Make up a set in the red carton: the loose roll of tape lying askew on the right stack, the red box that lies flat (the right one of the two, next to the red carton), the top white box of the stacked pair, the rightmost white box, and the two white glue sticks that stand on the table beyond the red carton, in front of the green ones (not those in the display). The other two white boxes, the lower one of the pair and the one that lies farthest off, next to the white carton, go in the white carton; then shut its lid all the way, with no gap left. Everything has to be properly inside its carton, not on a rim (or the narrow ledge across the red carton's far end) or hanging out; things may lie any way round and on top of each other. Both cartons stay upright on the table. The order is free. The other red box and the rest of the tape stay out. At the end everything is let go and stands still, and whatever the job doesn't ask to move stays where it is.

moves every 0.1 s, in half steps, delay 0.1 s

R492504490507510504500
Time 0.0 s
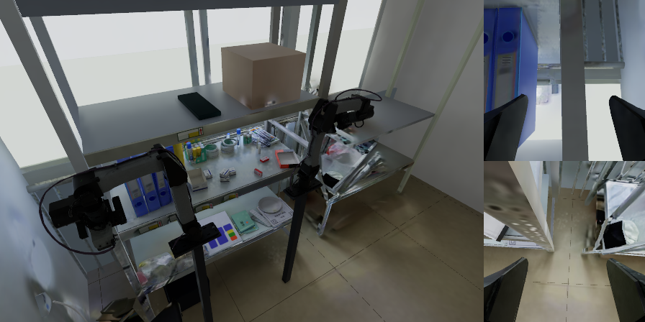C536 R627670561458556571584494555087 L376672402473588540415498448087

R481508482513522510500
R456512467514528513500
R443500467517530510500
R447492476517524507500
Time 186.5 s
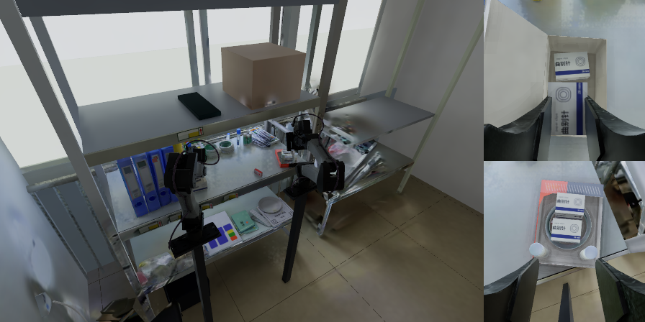C536 R573695551484554583598501518062 L439705504466549580591495542032

L503490506
hold
hold
hold
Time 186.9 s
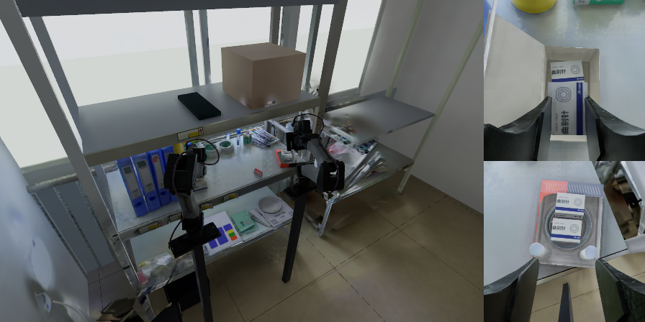C536 R573695551484554583598501518062 L440703505466546582591494541032

hold
L504504500
L511508502497502498490
L510520503491502499490
L507534504487500499490
L507546504484500500490
L508548507484500500490
L508540510487500499490
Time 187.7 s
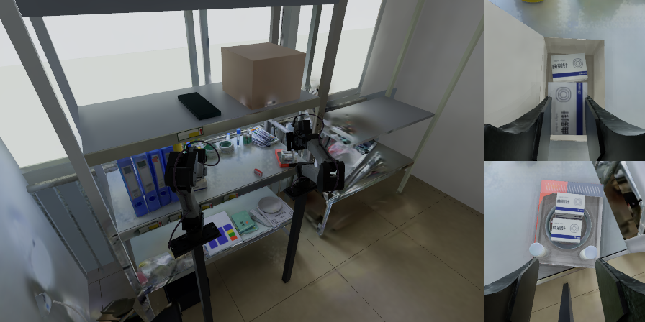C536 R573695551484554583598501518062 L440708505466551579591496541032

L509532512489500498490
L508518514492500498490
L508512518494500499490
L508510518
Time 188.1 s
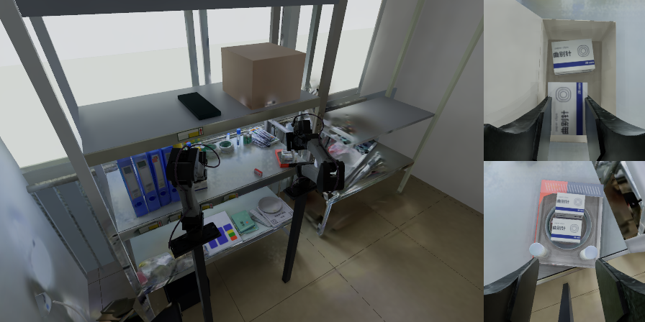C536 R573695551484554583598501518062 L440714504466556576591499541032

L508512518494500499490
L509510517
L508510518
L508510518496500500490
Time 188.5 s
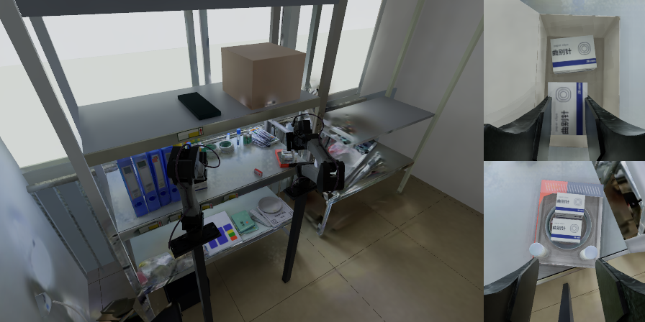C536 R573695551484554583598501518062 L440716504466558574591500541032

L508510518
L509506517
L508504514
L506502513
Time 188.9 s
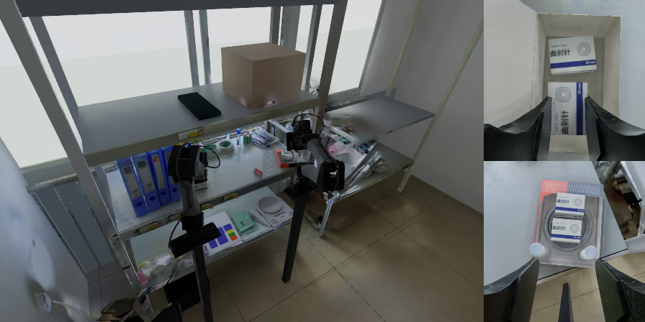C536 R573695551484554583598501518062 L440718505466559574591501541032

L507502511
L507502511
L507502511
L506502510
L501500505
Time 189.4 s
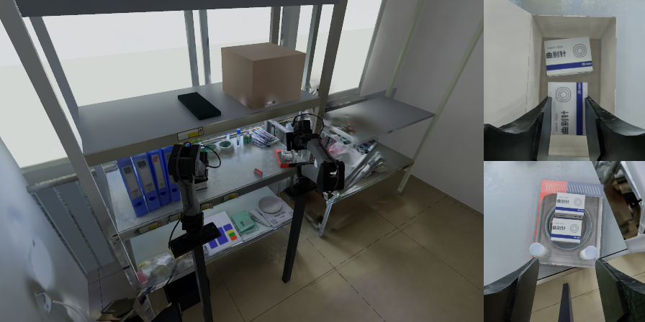C536 R573695551484554583598501518062 L441718506467559574592501540032

hold
L498502496
L498504496
L499504495
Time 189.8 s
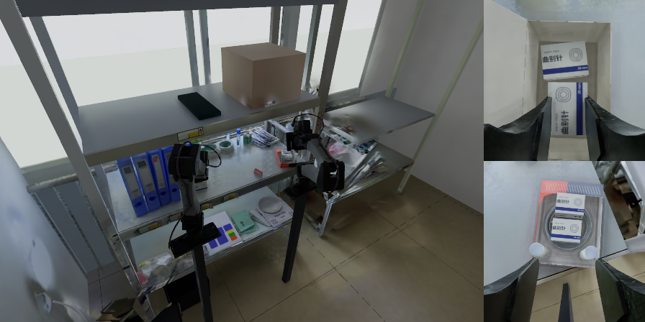C536 R573695551484554583598501518062 L441717507467559574592500540032

L498504496
L498502496
L497502498
hold
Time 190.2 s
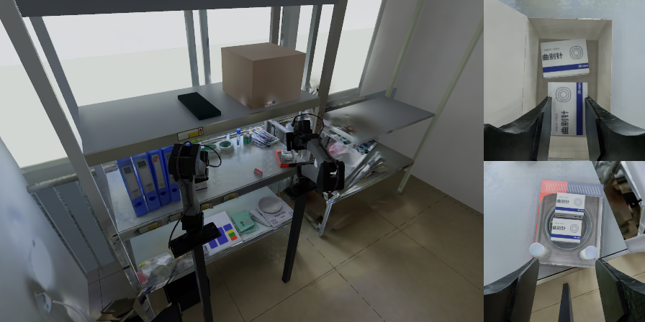C536 R573695551484554583598501518062 L441718507467560573591501540032

hold
hold
hold
hold
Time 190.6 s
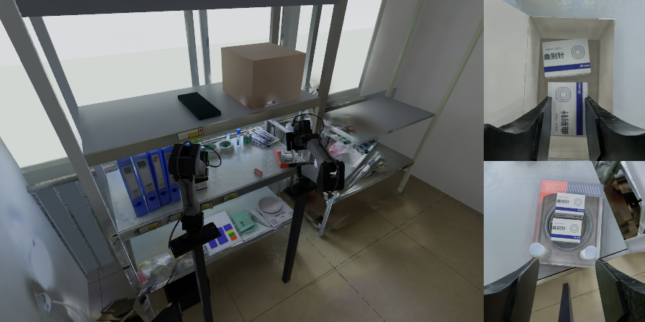C536 R573695551484554583598501518062 L441718506467560573591501541032

L500500500498500499514
L500500500498500499509
L500500500498500499506
L500504496
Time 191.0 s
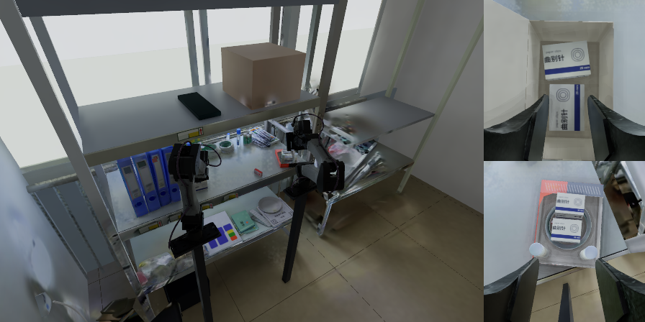C536 R573695551484554583598501518062 L441717507466559573591501541041

L500506496
L500504496
L496478495508498502500
L489450496516496505500
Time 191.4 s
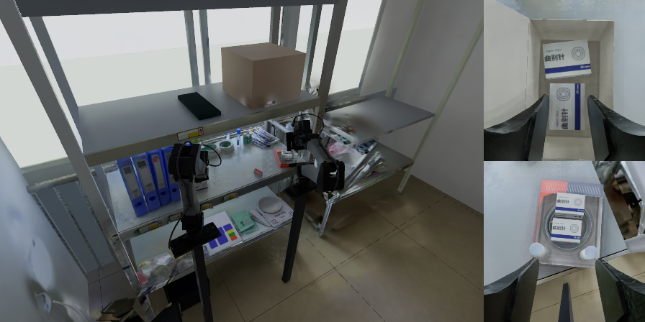C536 R573695551484554583598501518062 L441718507466560573591501541041

L483424493523494516500
L477406489525490529500
L484412484521490540505
L491422481513492549505
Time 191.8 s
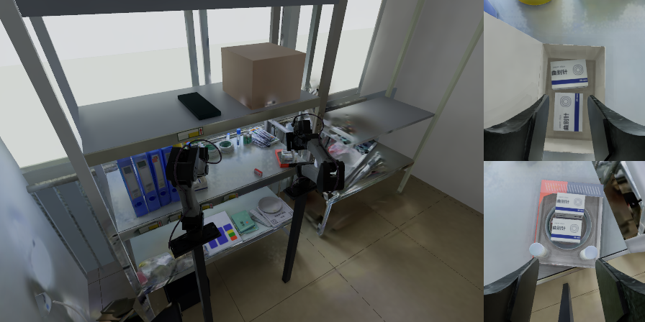C536 R573695551484554583598501518062 L439706508461549578590501544042

L491426476510490554514
L485422475511486557511
L482424471513484549520
L482430468512482542514
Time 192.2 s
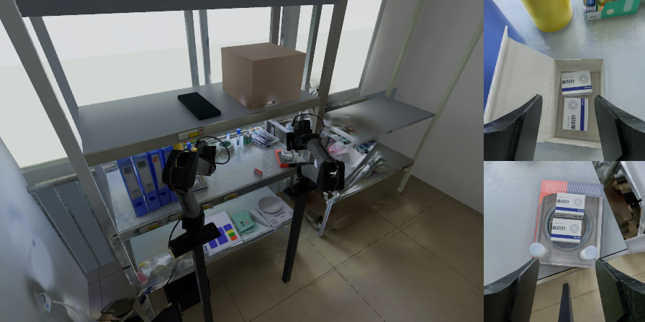C536 R573695551484554583598501518062 L441696506450535579587520546059

L465448461509478528517
L454464457508476518509
L447478455505476512506
L453488458502480508500
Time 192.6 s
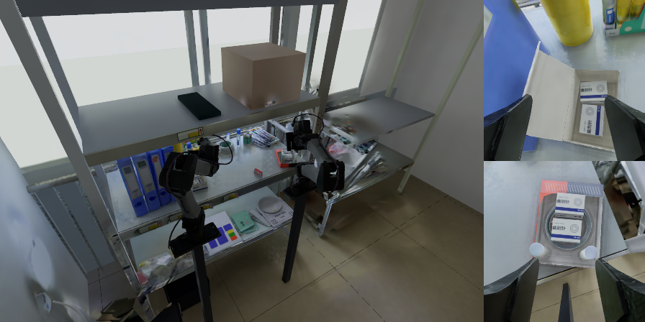C536 R573695551484554583598501518062 L439689503440525576579529554078

L458494464500484507500
L464502467498486503500
L466506471497488501500
L468508472497490498500
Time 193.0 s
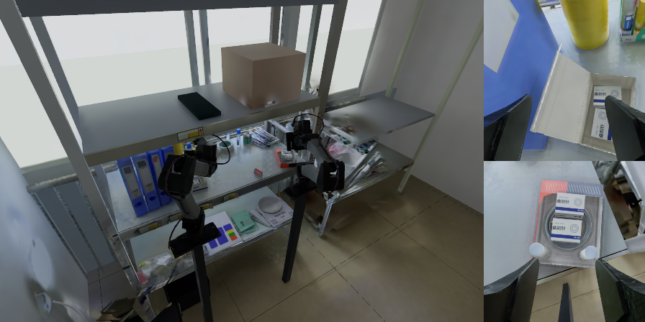C536 R573695551484554583598501518062 L434687500434523572575528560078

L470508473498490496500
L475506476499492495500
L477506480500492493500
L486506485500496496500
